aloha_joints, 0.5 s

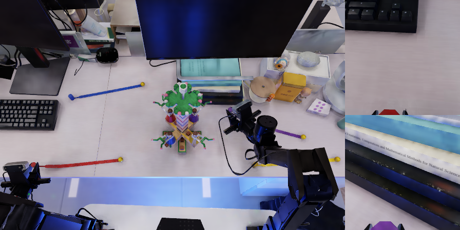R joints 3 108 39 49 -27 -10, 449 -191 69, 79 51 -34, 54 -84 0, 18. L joints 78 94 29 13 59 49, 208 555 54, 90 11 -43, 12 -99 -1, 18. Camera 13 3 945, 43 4 -90, 4 -100 -3
[1.357, 1.643, 0.509, 0.228, 1.034, 0.857, 0.20, 0.055, 1.893, 0.686, 0.861, -0.464, -0.166, 0.20]

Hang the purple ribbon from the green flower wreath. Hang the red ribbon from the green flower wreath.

[1.304, 1.108, 0.633, -0.683, 1.114, 1.128, 0.04, -0.006, 1.587, 1.008, 0.177, -0.645, -0.255, 0.05]
